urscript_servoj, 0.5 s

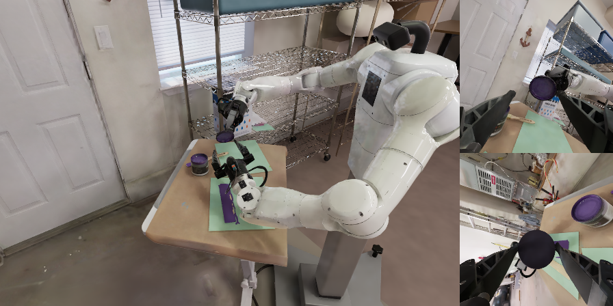R joints -40 -44 34 -74 119 55 11, 521 -64 187, 22 91 -36, 18 -40 -90, 70. L joints 47 -52 -13 -69 -91 -24 -45, 506 5 166, 45 -86 25, -85 -33 40, 84. Camera 386 803 666, 11 -83 -54, -99 -13 0
servoj([-0.6904, -0.7615, 0.5969, -1.2982, 2.0732, 0.9650, 0.1916]) # right
rq_move(44) # right
servoj([0.8213, -0.9114, -0.2299, -1.2024, -1.5898, -0.4275, -0.7927]) # left
rq_move(3) # left

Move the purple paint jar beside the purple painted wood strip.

servoj([-0.4586, -0.7955, 0.3951, -1.2387, 1.7411, 0.9749, 0.2993]) # right
rq_move(90) # right
servoj([0.7921, -0.9157, -0.1946, -1.1939, -1.3970, -0.4152, -0.5767]) # left
rq_move(0) # left
